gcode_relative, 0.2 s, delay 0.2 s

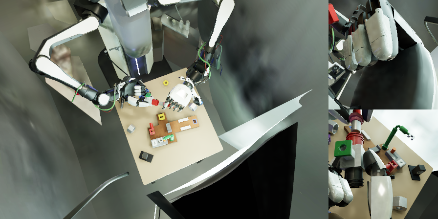R 336 -43 120, 76 39 -52, 63 -62 46, 31, tips 43 101 66, 46 45 72, 22 75 5, 35 74 -9, 46 75 -28. L 393 26 143, -39 -76 -52, 63 -63 46, 24, tips 39 -99 72, 39 -47 74, 22 -73 14, 36 -74 -2, 51 -73 -16. Camera 766 -135 1452, -26 10 -96, 37 93 0

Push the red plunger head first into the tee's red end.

T1 G91 G1 X0.0 Y0.0 Z0.0 A0.0 B0.0 C0.0 S15.3
T2 G91 G1 X-3.9 Y-4.3 Z-2.2 A0.0 B0.0 C0.0 S13.4
